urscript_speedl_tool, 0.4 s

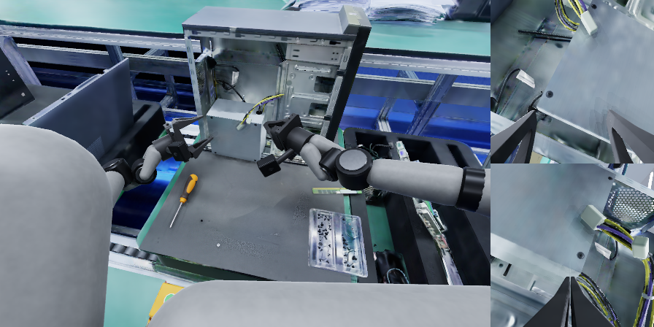R 59 361 504, -60 16 78, -41 -90 -13, 1. L -110 392 532, 84 -16 52, 35 90 -28, 61. Base. Camera 507, 0 70 71, 100 0 0

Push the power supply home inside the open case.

speedl(in_tool([0.053, -0.021, -0.032, 0.22, 0.04, -0.11]), a=5) # right
rq_move(212) # right
speedl(in_tool([0.028, -0.014, -0.047, -0.16, 0.01, 0.08]), a=5) # left
rq_move(85) # left
set_base([0.000, 0.000, 0.000])
